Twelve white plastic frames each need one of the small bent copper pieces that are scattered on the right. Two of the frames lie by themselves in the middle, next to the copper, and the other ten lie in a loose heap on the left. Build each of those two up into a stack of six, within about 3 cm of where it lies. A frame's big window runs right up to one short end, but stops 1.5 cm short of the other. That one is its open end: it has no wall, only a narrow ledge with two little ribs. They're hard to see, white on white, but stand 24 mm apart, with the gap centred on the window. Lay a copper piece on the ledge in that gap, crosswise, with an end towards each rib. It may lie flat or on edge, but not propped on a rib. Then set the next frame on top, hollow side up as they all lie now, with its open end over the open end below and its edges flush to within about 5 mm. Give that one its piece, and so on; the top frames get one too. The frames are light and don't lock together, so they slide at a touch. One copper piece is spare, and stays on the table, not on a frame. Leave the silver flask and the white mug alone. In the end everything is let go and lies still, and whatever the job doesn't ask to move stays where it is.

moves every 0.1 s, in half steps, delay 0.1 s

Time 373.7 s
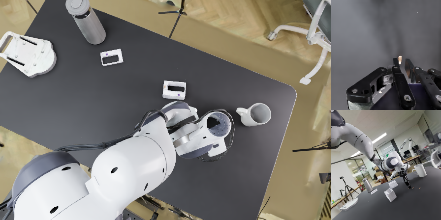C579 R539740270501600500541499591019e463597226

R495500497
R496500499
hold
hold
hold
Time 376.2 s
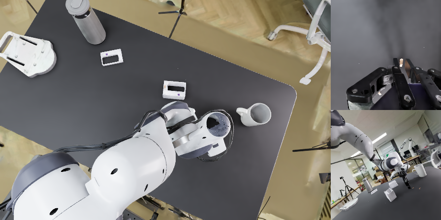C579 R537741270499600500537500593019e463597226

R508508503
R506504503
R505502503
hold
hold
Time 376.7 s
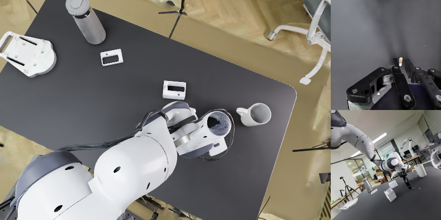C579 R538742270500600500537500593019e463598226

hold
R500502498500500500480
R500502498500500500480
R498502498500500500483
R498502498500500500493
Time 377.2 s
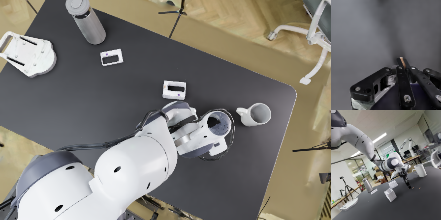C579 R539742270500600500536500593004e464598226

R498502498500500500495
R498502498500500500495
R498502498500500500495
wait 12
R498494498
R498486498
R498464498500496500495
R498442498500490500495
R494398501500478500495
R490358501502470500495
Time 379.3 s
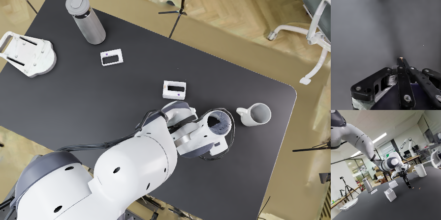C579 R539740270500600499534501594004e463597225

R463360509502466502495
R435380513502468502495
R413410514500470502495
R396444518500470502495
R386466522500470500495
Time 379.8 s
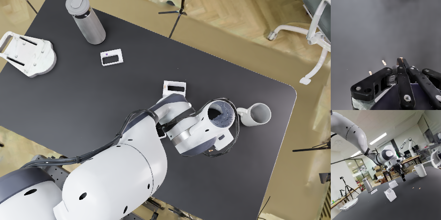C579 R533721275500600500513500599004e455587219

R384476524500472500495
R413480514502478498495
R418480517502478498495
R418480517504478497495
R408478523504474497495
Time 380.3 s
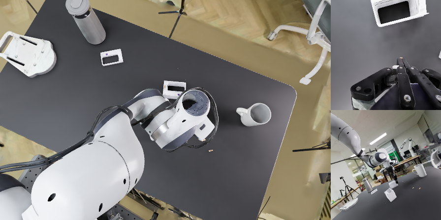C579 R516721280498600498498502600004e449583218

R426478518503480495495
R422478519503480495495
R422478519503478495495
R420480519504478497495
R429480516504482497495
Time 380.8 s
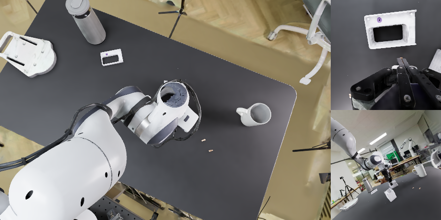C579 R502721285499600498484502599004e444581218

R439484512504484497495
R451486509503486495495
R456488506505486495495
R464486503505490495495
R474492500504494497495
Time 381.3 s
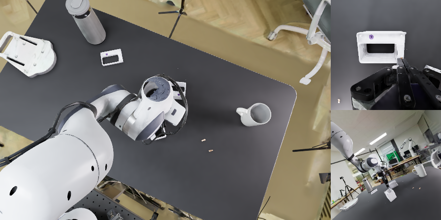C579 R494722288499600498475501597004e442580218

R484494498
R490496497
R492498497
R494500499
R494502501
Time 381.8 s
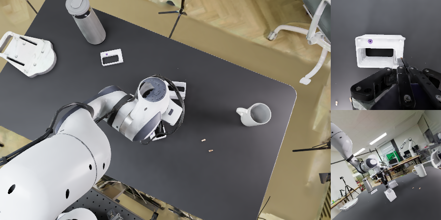C579 R492723288499600498475501597004e441580218

R494504501
R494504503
R496504503
R496502503
R496502503
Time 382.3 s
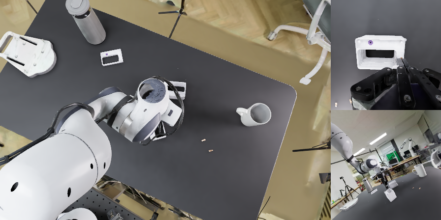C579 R492724287499600498474502597004e442580218

R497500505
R497498505
R497496505
R497496505
R497496505
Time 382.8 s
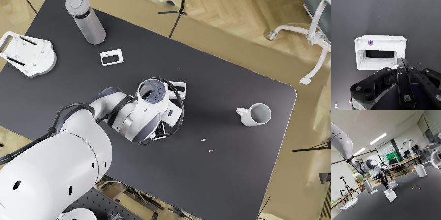C579 R492724288499600498474501597004e442580219

R494496503
R496496501
R498494498
R499494496
R499494496
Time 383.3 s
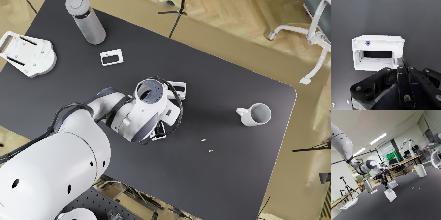C579 R492725288500600499474501596004e441580219

R499494496
R498494498
R498494498
R498496498
hold
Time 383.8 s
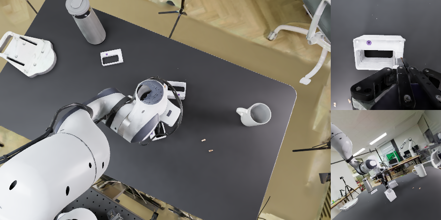C579 R492724288500600500474500597004e441580219

hold
R500502500500500500514
R500502500500500500508
R500502500500500500508
hold
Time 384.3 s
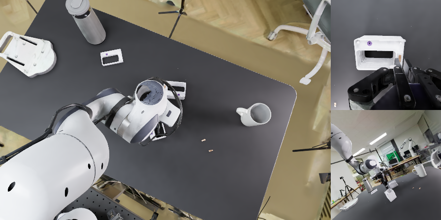C579 R492724288500600500474500597012e441580218

hold
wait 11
R500492502
R500486502
R495470507500500500512
R490454514500500500512
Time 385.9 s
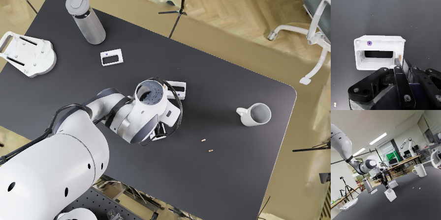C579 R492723288500600500474500597016e440579218

R472454534500500500509
R453460553
R446470562
R439482571496506503500
R439490573494506503500
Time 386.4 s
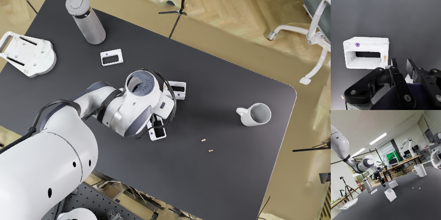C579 R486718295501600502472498596025e437578217

R442496575494506503500
R444502580494506501500
R447506582494506501500
R447508584494506501500
R449510584494506501500
